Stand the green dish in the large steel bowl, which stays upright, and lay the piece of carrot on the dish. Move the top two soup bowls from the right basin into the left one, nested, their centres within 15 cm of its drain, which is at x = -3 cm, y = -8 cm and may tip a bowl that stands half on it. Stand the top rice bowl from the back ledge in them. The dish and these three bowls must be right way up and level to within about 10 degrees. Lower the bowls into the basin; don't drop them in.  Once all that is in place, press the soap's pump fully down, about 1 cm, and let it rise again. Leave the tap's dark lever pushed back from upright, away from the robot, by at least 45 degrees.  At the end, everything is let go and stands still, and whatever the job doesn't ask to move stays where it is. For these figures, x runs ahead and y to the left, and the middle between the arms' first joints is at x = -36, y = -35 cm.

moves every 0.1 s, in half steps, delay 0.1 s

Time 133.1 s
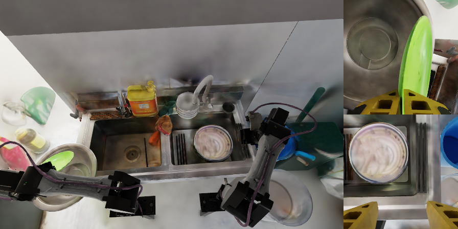C558 R581694340496591541600501507049 L380686296460582541469446578002

L481554490
L481524494502500509499
L482520497502500509499
L486518499503500507499
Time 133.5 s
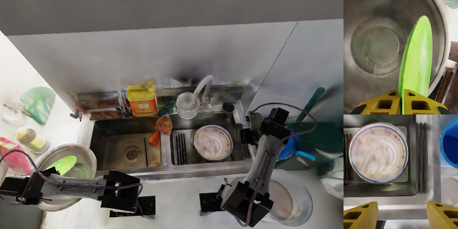C558 R581694340496591541600501507050 L378696294461583540467446577002

L492522500503502505499
L494520499
L494516499
L494514499
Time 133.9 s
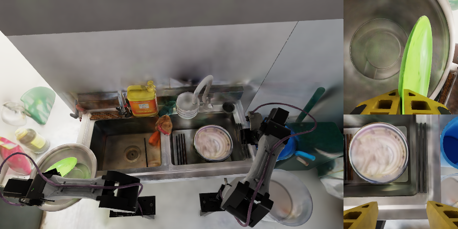C558 R581694340496591541600501507050 L377699294460582541467446577002

L496512499
L496514499
L498512500
L498506500
